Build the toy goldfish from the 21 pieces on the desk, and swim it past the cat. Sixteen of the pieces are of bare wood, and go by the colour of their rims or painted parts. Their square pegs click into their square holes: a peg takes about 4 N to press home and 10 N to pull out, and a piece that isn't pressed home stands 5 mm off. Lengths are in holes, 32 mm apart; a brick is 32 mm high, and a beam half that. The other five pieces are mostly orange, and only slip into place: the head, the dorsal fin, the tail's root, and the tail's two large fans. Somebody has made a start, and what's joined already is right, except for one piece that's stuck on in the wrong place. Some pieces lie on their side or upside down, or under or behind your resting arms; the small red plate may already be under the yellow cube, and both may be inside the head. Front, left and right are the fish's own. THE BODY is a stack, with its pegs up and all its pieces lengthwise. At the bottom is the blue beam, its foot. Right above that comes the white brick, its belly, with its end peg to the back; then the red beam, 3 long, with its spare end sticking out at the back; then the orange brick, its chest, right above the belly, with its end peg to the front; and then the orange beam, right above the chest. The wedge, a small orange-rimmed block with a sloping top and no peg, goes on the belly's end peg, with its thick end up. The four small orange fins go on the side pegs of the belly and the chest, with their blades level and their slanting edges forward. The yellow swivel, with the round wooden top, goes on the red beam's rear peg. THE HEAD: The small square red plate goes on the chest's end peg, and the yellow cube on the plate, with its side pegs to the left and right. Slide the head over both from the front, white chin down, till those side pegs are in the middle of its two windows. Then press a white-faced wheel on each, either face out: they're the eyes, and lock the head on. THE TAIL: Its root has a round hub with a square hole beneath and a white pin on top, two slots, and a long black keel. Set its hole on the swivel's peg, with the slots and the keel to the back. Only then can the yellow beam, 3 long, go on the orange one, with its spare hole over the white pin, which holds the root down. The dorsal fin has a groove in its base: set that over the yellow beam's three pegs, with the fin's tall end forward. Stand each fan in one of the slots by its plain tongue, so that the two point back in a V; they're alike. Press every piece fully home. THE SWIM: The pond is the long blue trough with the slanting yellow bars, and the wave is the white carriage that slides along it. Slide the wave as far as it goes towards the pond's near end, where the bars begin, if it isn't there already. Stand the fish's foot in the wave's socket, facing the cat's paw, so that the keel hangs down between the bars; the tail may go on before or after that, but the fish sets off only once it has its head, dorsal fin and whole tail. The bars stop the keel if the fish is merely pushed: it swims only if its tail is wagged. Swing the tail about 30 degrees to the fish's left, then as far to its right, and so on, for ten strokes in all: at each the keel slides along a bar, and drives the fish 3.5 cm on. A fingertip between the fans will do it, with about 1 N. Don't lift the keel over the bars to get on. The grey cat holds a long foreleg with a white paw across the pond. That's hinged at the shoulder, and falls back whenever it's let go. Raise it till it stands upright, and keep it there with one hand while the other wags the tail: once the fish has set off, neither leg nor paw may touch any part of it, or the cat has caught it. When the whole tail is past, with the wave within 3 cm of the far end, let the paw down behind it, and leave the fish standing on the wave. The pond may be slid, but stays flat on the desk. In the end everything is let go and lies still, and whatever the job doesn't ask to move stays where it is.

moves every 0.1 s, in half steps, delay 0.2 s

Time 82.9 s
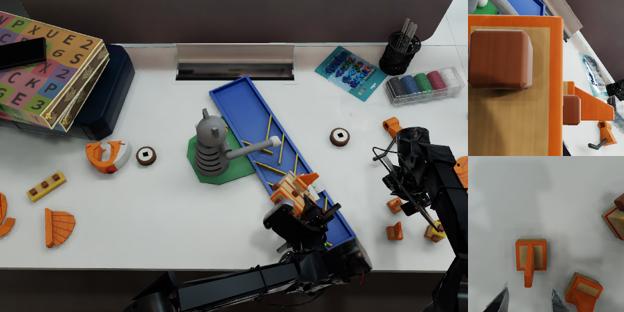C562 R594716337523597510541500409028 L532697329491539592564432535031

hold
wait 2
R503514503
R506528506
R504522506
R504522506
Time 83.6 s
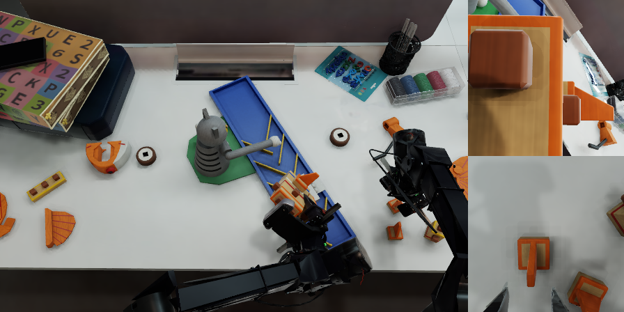C562 R594717337523597511542500409028 L532697329491539592564432535031

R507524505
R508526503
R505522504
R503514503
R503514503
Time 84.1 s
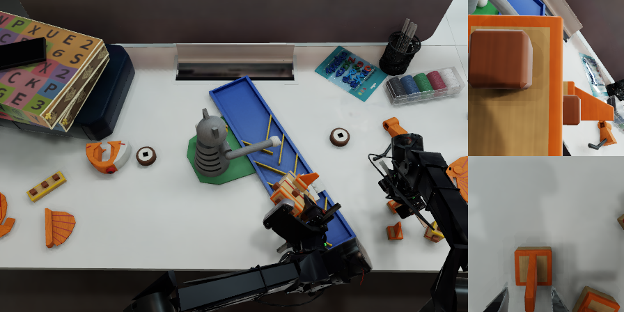C562 R595722338524597511541501409028 L532697329491539592564432535031

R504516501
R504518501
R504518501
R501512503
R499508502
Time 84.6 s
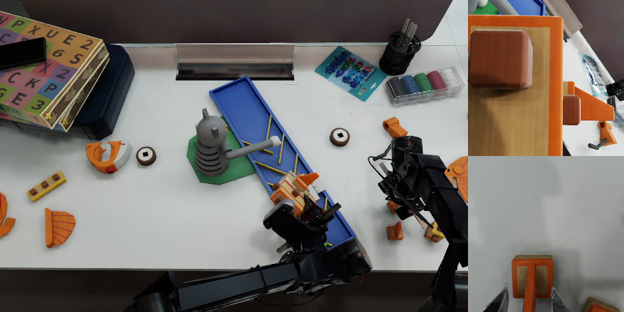C562 R595725338524596511541501409028 L532697329491539592564432535031

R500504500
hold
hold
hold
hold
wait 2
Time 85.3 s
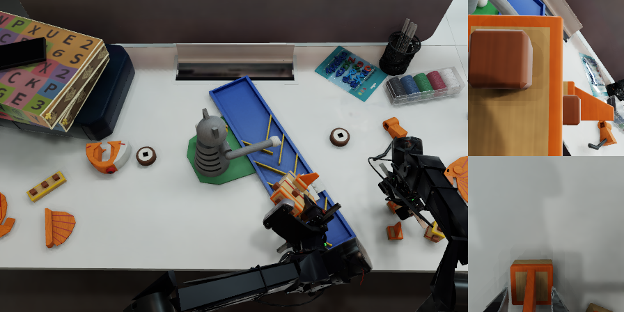C562 R596726338524596511541501409028 L532697329491539592564432535031

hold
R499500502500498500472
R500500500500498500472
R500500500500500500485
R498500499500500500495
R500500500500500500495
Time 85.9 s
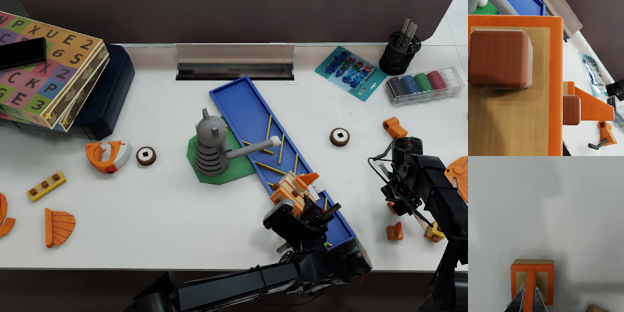C562 R596727338524596511542500409005 L532697329491539592564432535031

R499500502500500500495
R498480499 L492500499499504502490
R498460499 L484502498497510503490
R484444497504498501495 L477500498497520503490
R471438492507494505495 L473500497493528502490
R448454486512490508495 L476500496492532504490
R434470483516488510495 L476498496492534504490
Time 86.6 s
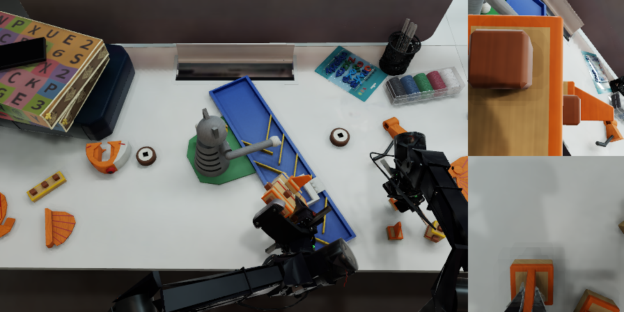C562 R594720338523596513543502410005 L526697328496540592569435531031

R433482487516488510495 L482502496492530504490
R433482491519488511495 L482502498492530504490
R431480492521488512495 L479502494492532504490
R434480494519488511495 L480502495493532502490
R434480495519488511495 L482502496493532502490
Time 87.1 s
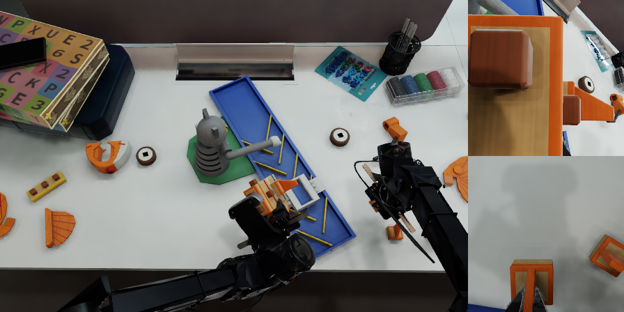C562 R581714335514596525551514415005 L518697327511545589577439521031

R430480494521488512495 L481504493495534502490
R432480495519490511495 L483504494495532502490
R432480495519490511495 L486504493495534502490
R429480492521488512495 L484506492495536502490
R435482492519488511495 L486506491496534501490
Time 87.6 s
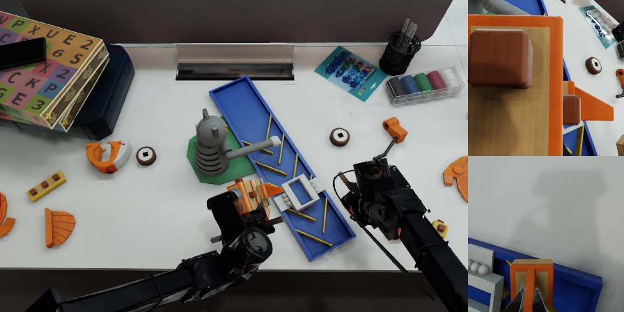C562 R563710332501591541559532426005 L507698326527551582583445507031

R437480492521488512495 L487508489496534501490
R431480490521488512495 L485510488497536501490
R436478494519490511495 L487510489497534501490
R438478495519490511495 L488508487497536501490
R434476494521490512495 L485510484496538499490
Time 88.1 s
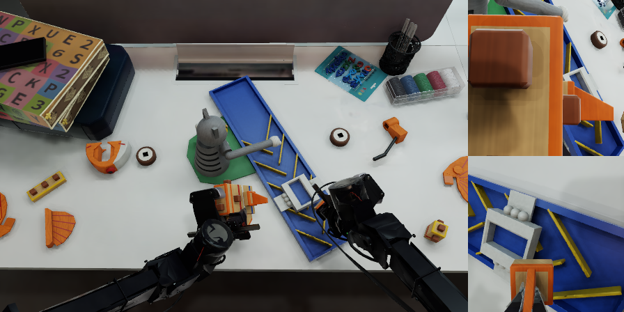C562 R546707328487584552564547439005 L498701325540556572586449492031

R436476494521490512495 L486510485498536499490
R436474494521490514495 L487512483497536501490
R433474491522490514495 L484512479496538501490
R435474492521490514495 L486512480496538499490
R435472492521492514495 L486512480496538499490
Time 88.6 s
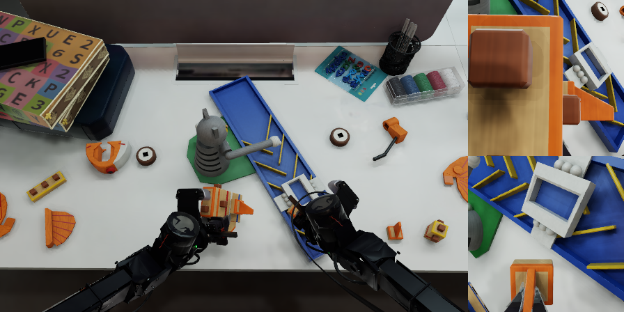C562 R530703324474575561565560454005 L489705323551560562584452477031

R434472489520490516495 L485512482496538499490
R436474488520492516495 L485510482496536499490
R436474490521492514495 L490508481496534499490
R432470488521490514495 L492506480497534497490
R436472490520490516495 L495504483498532495490
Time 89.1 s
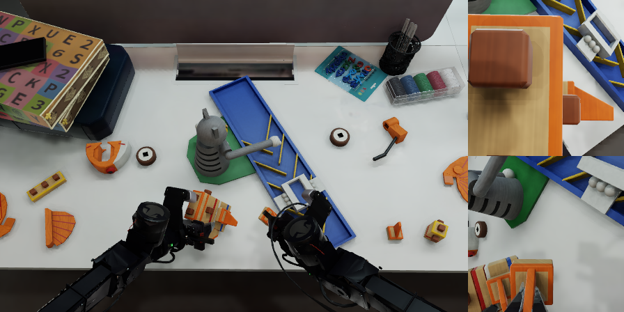C562 R514699319460563566563572470005 L481709321559565548580454463031

R438472490520492516495 L507498487498524493490
R443474492519492513495 L517492489499516491490
R451474495517494512495 L520488492500512489490
R461478497514496509495 L521488495500512489490
R477484500511498506495 L521488495500512489490
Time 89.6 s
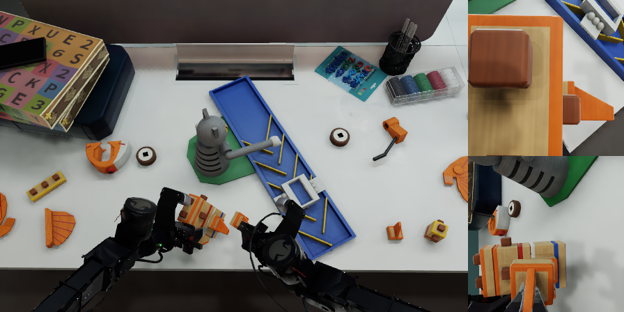C562 R500695315448550569558580485005 L477712319562567540577455456031

R479488505509498505495 L519488494500510489490
R480490508507500505495 L515490495501508492490
R478492507505500504495 L509492499501504496490
R480488508507500505495 L506496500
R480486508507500505495 L504498499
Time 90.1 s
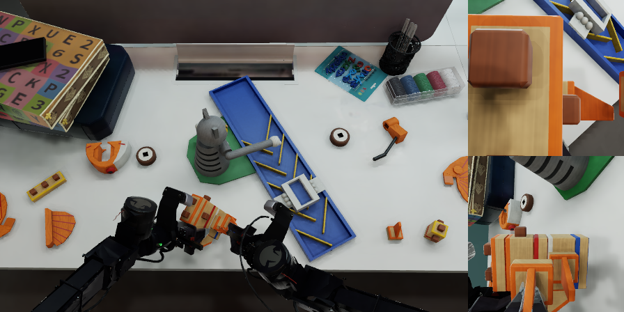C562 R494695315445546569556582490005 L479710318566565538574452453031

R483488507507500505495
R483488507507500505495
R487488508507500505495
R491486507505500504495
R494484506
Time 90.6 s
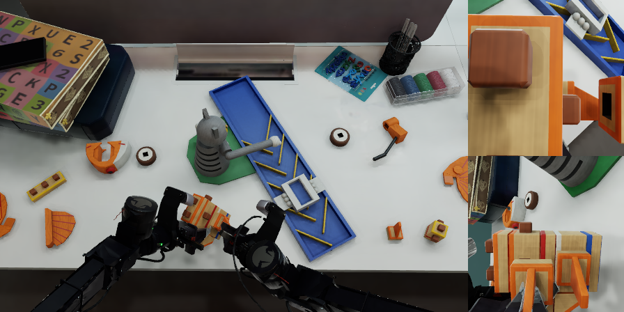C562 R490696315443544570555583492005 L479710318567564537573452452031

R496486505
R497490503
R497490503
R497490503
R499490504
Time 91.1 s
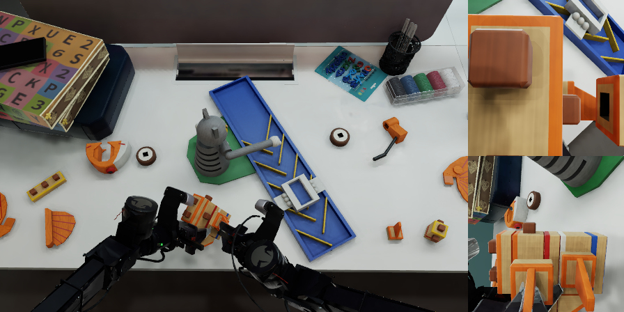C562 R490695316443543570555583493005 L479710318567564537573452452031

R499494502
R499496502
hold
hold
hold
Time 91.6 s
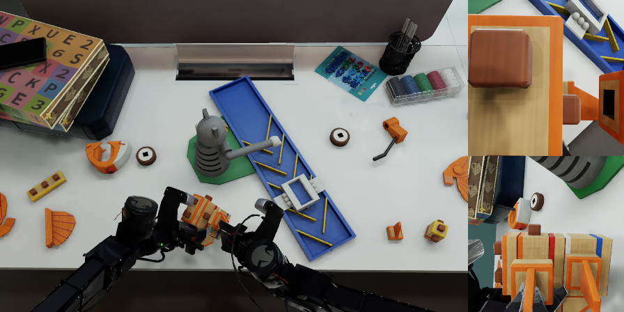C562 R489694316443542570554584494005 L479710318567564537573452452031

hold
R495502502499500502495
R490504505499500504495
R492504506
R490504505496498505495
R488506504495498507495
R489506502495498507495
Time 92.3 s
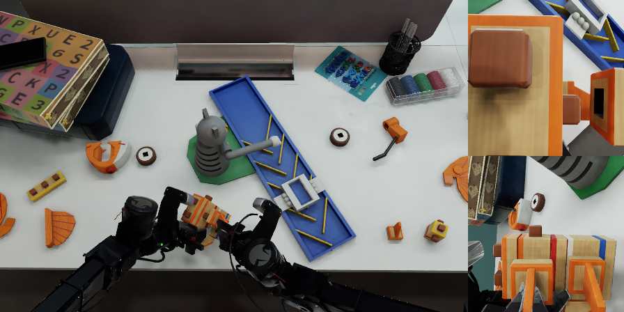C562 R488695317442541571553584494005 L479710318567564537573452452031

R494502500496498505495
hold
hold
hold
hold
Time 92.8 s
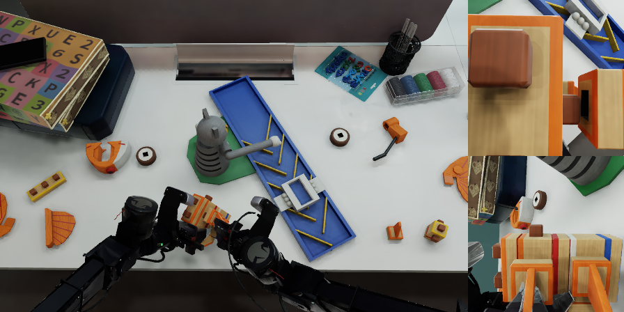C562 R487695318441541570551586493005 L479710318567564537573452452031

R497502497
R496504499
R496504501
R497502503
R499500504
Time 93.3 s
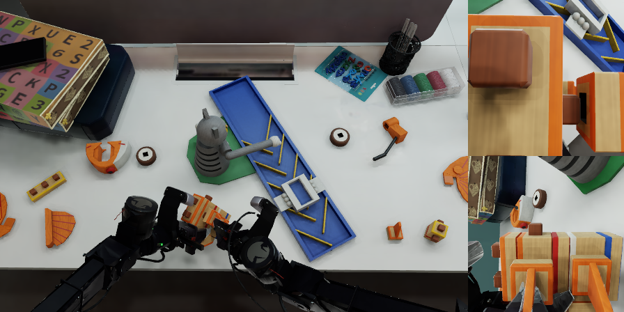C562 R487696317440541569551586492005 L479710318567564537573452452031

R497500501
R494500498
R495502496
R498504495
R501506498
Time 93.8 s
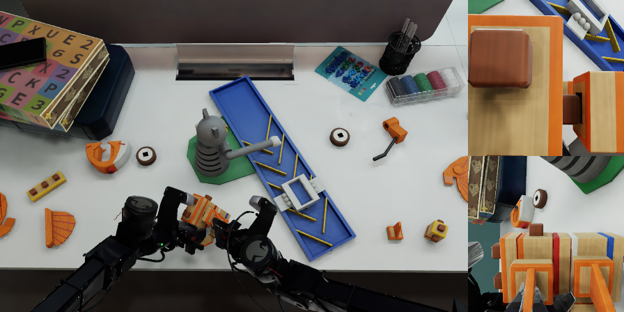C562 R486696318440541569550586492005 L479710319566565538574452452031

R504508501
R502506501
R500504500
R497504501
R497506503
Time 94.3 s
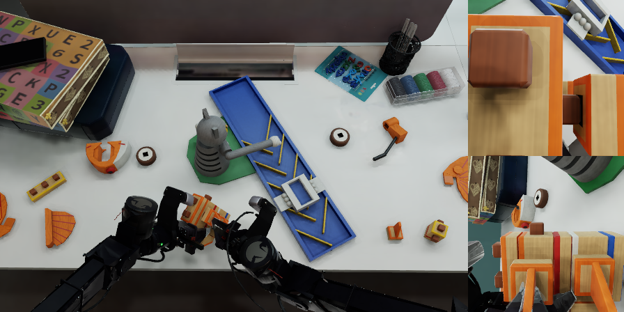C562 R486696318440541569550586493005 L479710319566565538574452453031

R494508504
R492508504
R495508502 L506498496
R497506501 L506498494499506496490
R498504499 L509496493499506496490
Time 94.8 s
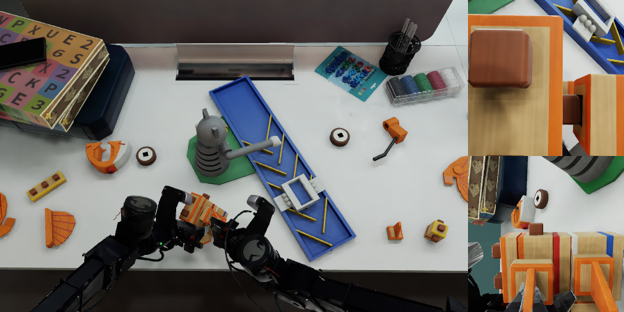C562 R485696319440541569550586493005 L478710319565565539575453454031

R498504499 L509496493499506496490
R500506500 L509496493499506496490
R500506500 L509496493499506496490
R498506499 L509496493499506496490
R498504499 L508496494499506496490
L508496494499506496490
L508494494501506496490
L508494494
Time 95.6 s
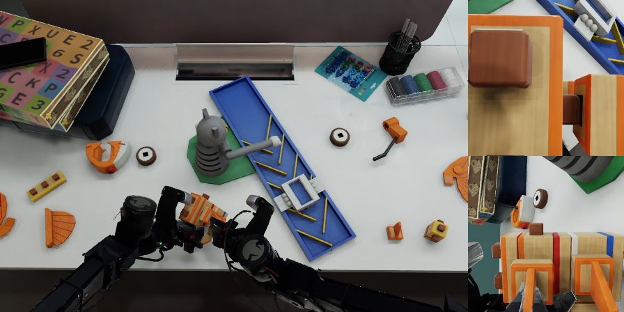C562 R485696319440541569550586492005 L478711319565565539575453454031

L508494494
L508494494
R500502500500496500495 L508494494
R499504502501494503495 L508494494
R498504499501494503495 L508494494
R498504499 L508494494
R498504499 L509494493
R499506497 L509494493
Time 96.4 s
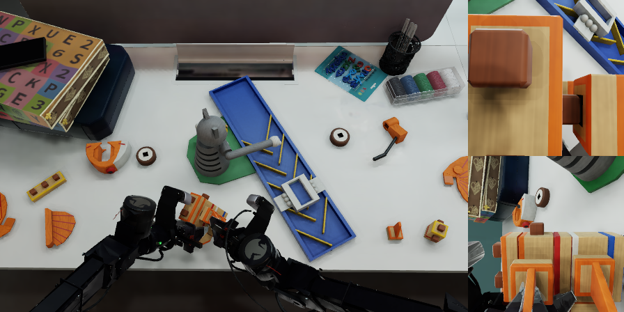C562 R485696319439540568549587494005 L478711320565565539575453454031

R499506497 L509494493
R500506500 L509494493
R500506500 L508494494
R499504502 L508494494
R498502499 L508494494
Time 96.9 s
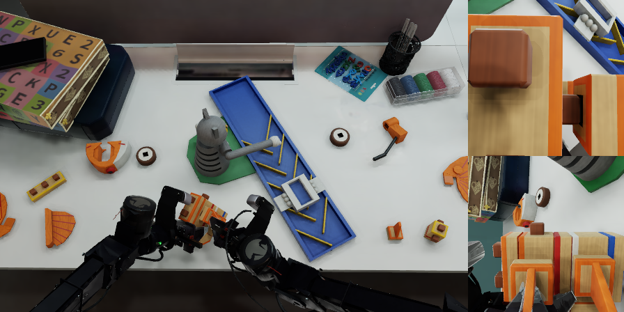C562 R484697319438539568549587494005 L478711320565565539575453454031

R496500499 L509494493
R497504497 L509494493501506496490
R499506497 L509494493
R500504500 L509492493
L508492494
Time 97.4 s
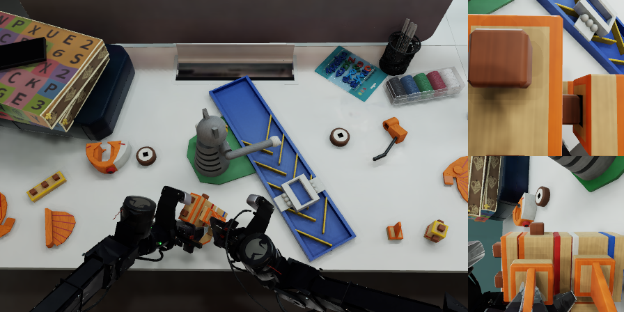C562 R484697319438540568549587494005 L478711320565565539575453454031

R497504503 L508492494
R496504505 L509492493
R494506506 L511492493499506496490
R490508505 L512492491499506496490
R492506504 L514492490499506496490
R496504501 L517490489499508496490
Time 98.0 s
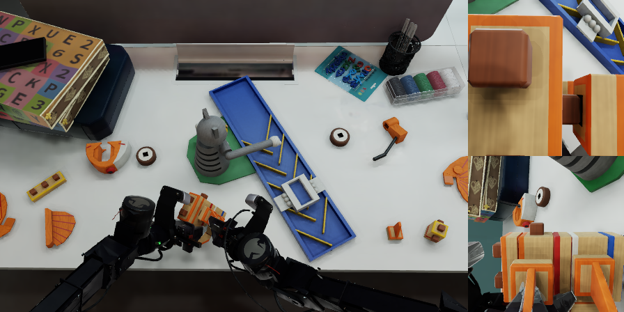C562 R484697319438539568549587494005 L477711320564566540576453455031

R498504499 L519488488500510494490
R498504499 L519488488500510494490
R496504499 L519488488500510494490
R496502499 L519488488500510494490
L519488488500510494490
L519488488500510494490
R498504499 L519488488500510494490
R498504499 L519488488500510494490
L519488488500510494490
L517488487500510494490
L517488487500510494490
R502500501500496500495 L519488488500510494490
R504498499499494502495 L519490488500510494490
R505498498499494502495 L517490487500510494490
R503498497 L517488489500510494490
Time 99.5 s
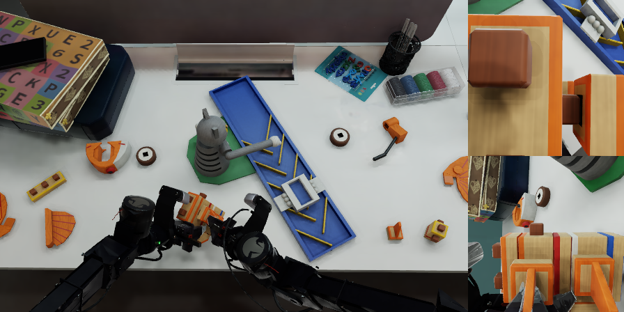C562 R483697320438540568549587494005 L477712320563566540577454456031

R503500499 L515490488499508496490
R503502499 L514490490499508496490
R500502500 L514492490499508496490
R497504501 L512492490499506496490
R495506502 L512490490499506496490
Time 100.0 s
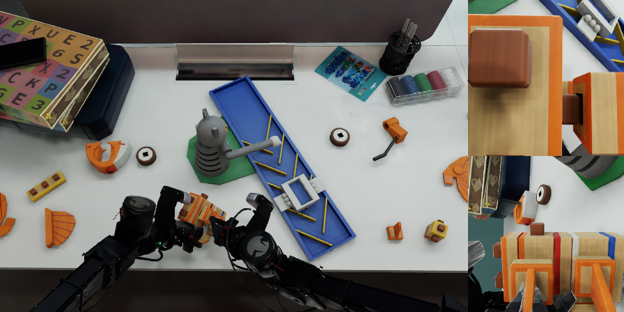C562 R484697319437539567548587495005 L477711320564566539576453455031

R495506502 L512492491499508496490
R495504502 L514490490499508496490
R497502503 L517488489500508494490
R496502501 L517490489500510494490
R494502498 L517488489500510494490
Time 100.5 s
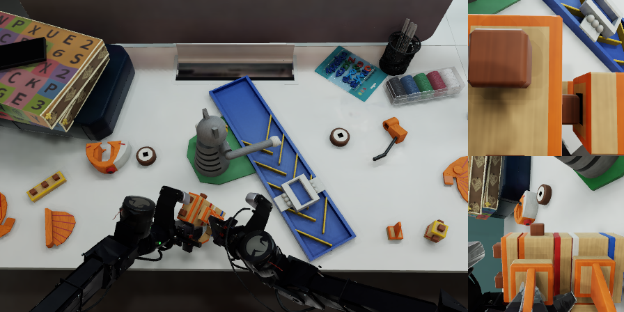C562 R484697320436539567548588495005 L477712320563566540577453456031

R496506499 L517488489500510494490
R498508499 L519488488500510494490
R499508502 L519488488500510494490
R501506504 L519488488500510494490
R499506502 L519488488500510494490
R496506499 L519488488500510494490
R496506501 L519488488500510494490
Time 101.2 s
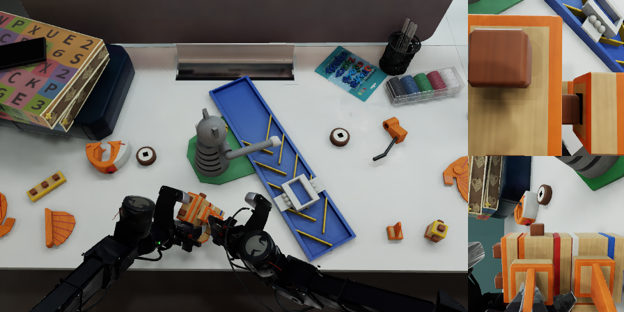C562 R483697320436539567548588495005 L476712320563566540577454456031

R494506504 L519488488500510494490
R492506504 L522486487501512492490
R490508505 L522486485501512492490
R492506504 L525484483499514491490
R496504501 L528484482500514489490
R496504499 L528484480500516489490
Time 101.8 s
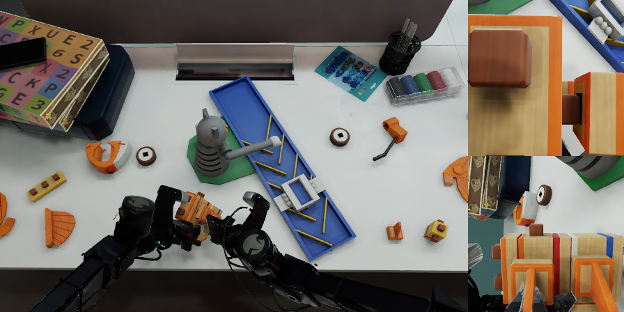C562 R482698321437539567548588495005 L475712321561567542579455457031

R498504499 L530482481500516489490
R497504501 L530482481500516489490
R497504501 L528482480500516489490
R496504499 L528482480500516489490
R496504499 L530482481500516489490
R497504501 L530482481500516489490
R497504501 L528482480500516489490
R496504499 L530482481500516489490
R496504499 L530482481500516489490
R496504499 L528482480500516489490
R497504501501496503495 L530482481500516487490
R499504502501492504495 L530482481500516489490
R497504501501492504495 L530482481500516489490
R498504499 L530482481500516487490
R499506497 L530482481498516487490
